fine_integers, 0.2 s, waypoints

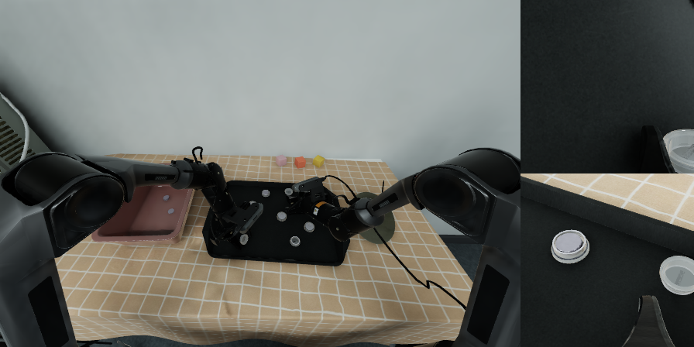R 416 -113 35, 80 36 -49, 41 -91 0, 44. L 270 60 20, -25 -34 -91, -82 58 1, 40. Camera -2 13 534, 73 -1 -68, -1 -100 0
41589,-11258,3476,-24842,-5273,-14560,4409,26990,5981,2040,12637,-24323,2710,4035

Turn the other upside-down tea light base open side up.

41589,-11258,3476,-24842,-5273,-14560,4436,27066,5866,2233,12582,-24404,2805,4066
